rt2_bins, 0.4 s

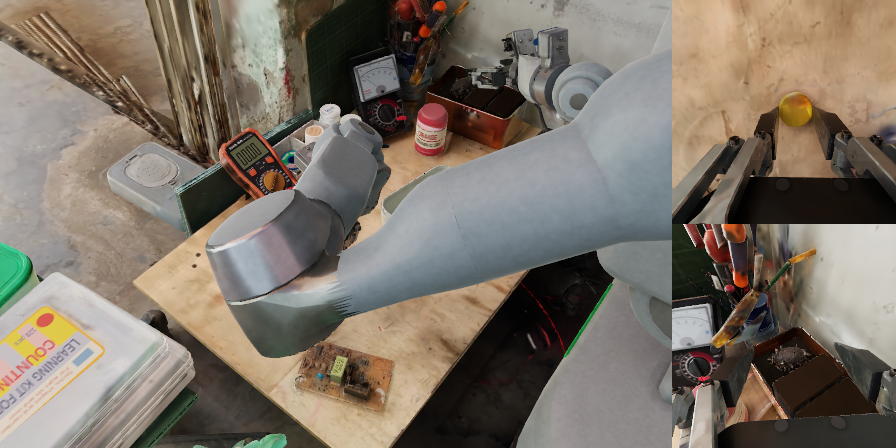R 441 -385 164, 79 -46 -41, -51 -86 0, 81. L 445 108 17, 16 -3 -99, -18 -98 0, 32. Camera 17 611 864, 42 -52 -75, -78 -62 -1

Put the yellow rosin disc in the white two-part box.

0 128 128 128 128 128 128 50 138 120 167 128 127 128 255
